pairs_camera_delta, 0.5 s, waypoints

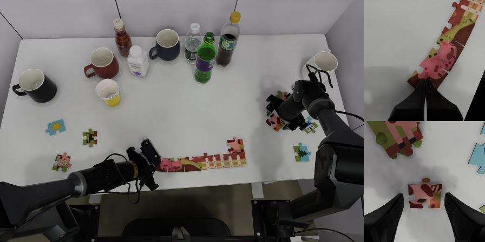R 328 -6 890, -2 33 95, 70 68 -22, 61. L -87 142 836, 42 4 90, 57 77 -30, 0. Camera 848, 2 -35 -94

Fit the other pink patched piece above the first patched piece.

R: position x=-2 y=+7 z=+11 rotation rx=-0.7 ry=-0.5 rz=+0.2 grip=+1 | L: position x=-2 y=+3 z=+2 rotation rx=-0.4 ry=-0.7 rz=+0.4
